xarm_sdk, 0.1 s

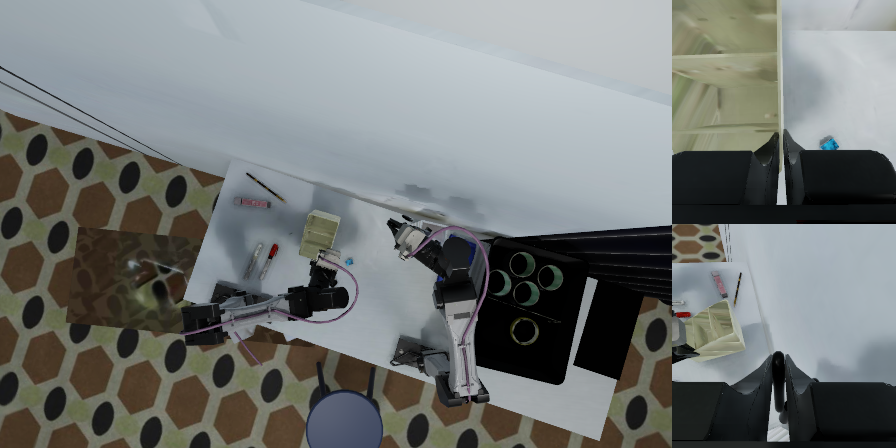R 351 -42 400, 35 89 -29, 93 -30 22, 10. L 234 88 121, 87 -1 -49, -2 -100 -1, 2. Camera 251 63 1471, 6 2 -100, 28 -96 -1
right.set_servo_cartesian([350.8, -41.7, 399.6, 142.4, -68.6, 108.0])
right.set_gripper_position(101)
left.set_servo_cartesian([234.0, 87.6, 121.3, -178.9, -60.4, -1.9])
left.set_gripper_position(23)

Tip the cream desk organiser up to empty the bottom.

right.set_servo_cartesian([350.7, -41.5, 399.7, 142.2, -68.6, 108.2])
right.set_gripper_position(0)
left.set_servo_cartesian([234.3, 87.9, 121.6, -178.8, -60.5, -1.9])
left.set_gripper_position(0)
